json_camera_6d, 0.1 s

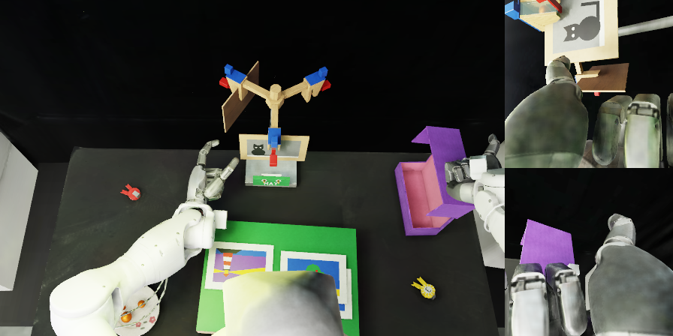R 501 -45 1049, 6 -85 52, 35 -47 -81, 95, tips -62 -44 199, -61 -154 198, -22 -77 99, -1 -79 92, 17 -86 81. L -61 -29 1197, 79 -59 14, -46 -44 77, 95, tips -60 47 197, -64 158 196, -20 76 100, 0 78 94, 19 84 83. Camera 1232, -1 -45 -90
{"right": {"position": [0.501, -0.045, 1.049], "rotation": [-0.935, -0.234, -0.266, 0.349, -0.473, -0.809], "gripper": 0.095, "thumb": [-0.062, -0.044, 0.199], "index": [-0.061, -0.154, 0.198], "middle": [-0.022, -0.077, 0.099], "ring": [-0.001, -0.079, 0.092], "little": [0.017, -0.086, 0.081]}, "left": {"position": [-0.061, -0.029, 1.197], "rotation": [0.395, 0.677, 0.621, -0.462, -0.438, 0.771], "gripper": 0.095, "thumb": [-0.060, 0.047, 0.197], "index": [-0.064, 0.158, 0.196], "middle": [-0.020, 0.076, 0.100], "ring": [0.000, 0.078, 0.094], "little": [0.019, 0.084, 0.083]}}

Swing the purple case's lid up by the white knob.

{"right": {"position": [0.515, -0.046, 1.049], "rotation": [-0.942, -0.224, -0.251, 0.331, -0.492, -0.805], "gripper": 0.095, "thumb": [-0.062, -0.044, 0.199], "index": [-0.061, -0.154, 0.198], "middle": [-0.022, -0.077, 0.099], "ring": [-0.001, -0.079, 0.092], "little": [0.017, -0.086, 0.081]}, "left": {"position": [-0.061, -0.029, 1.197], "rotation": [0.395, 0.677, 0.621, -0.462, -0.438, 0.771], "gripper": 0.095, "thumb": [-0.060, 0.047, 0.197], "index": [-0.064, 0.158, 0.196], "middle": [-0.020, 0.076, 0.100], "ring": [0.000, 0.078, 0.094], "little": [0.019, 0.084, 0.083]}}
